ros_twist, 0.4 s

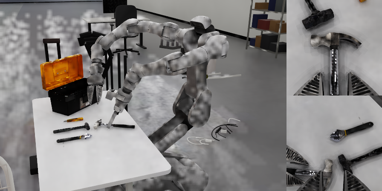R 328 -209 142, 30 51 -81, 86 -51 0, 36. L 267 -124 18, 35 -26 -90, -59 -81 0, 45. Base. Camera 914 1468 824, -45 -82 -34, -88 48 0

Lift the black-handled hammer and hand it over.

right_twist: {linear: {x: -0.001, y: 0.000, z: 0.001}, angular: {x: 0.00, y: 0.00, z: 0.00}}
right_gripper: {position: 0.036}
left_twist: {linear: {x: -0.002, y: -0.004, z: 0.001}, angular: {x: -0.01, y: -0.01, z: 0.00}}
left_gripper: {position: 0.045}
cmd_vel: {linear: {x: 0.000, y: 0.000}, angular: {z: 0.000}}
